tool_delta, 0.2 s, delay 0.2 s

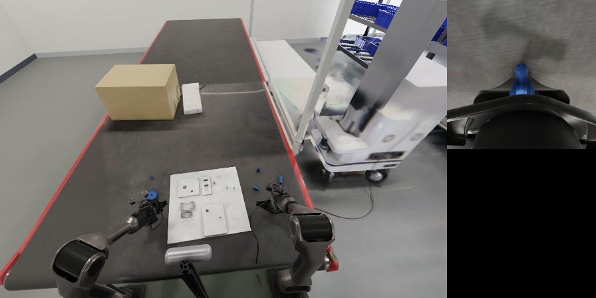R 222 906 464, 2 96 29, -99 -2 12, 13. L -362 851 426, -33 81 48, -82 1 -58, 57. Camera 925, -1 72 69, 100 2 0

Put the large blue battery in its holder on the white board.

R500501500500500500487 L519501519499502500499
